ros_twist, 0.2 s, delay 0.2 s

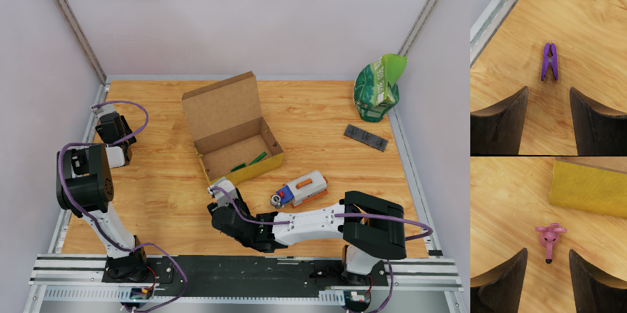R 172 60 65, 72 45 -52, 56 -83 6, 49. L 446 442 41, 75 42 -51, 49 -87 1, 45. Camera -162 10 956, 50 2 -87, 1 -100 -1

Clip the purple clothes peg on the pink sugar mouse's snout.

right_twist: {linear: {x: -0.001, y: 0.001, z: 0.001}, angular: {x: -0.01, y: -0.02, z: 0.02}}
right_gripper: {position: 0.049}
left_twist: {linear: {x: 0.000, y: 0.000, z: 0.000}, angular: {x: 0.00, y: 0.00, z: 0.00}}
left_gripper: {position: 0.046}
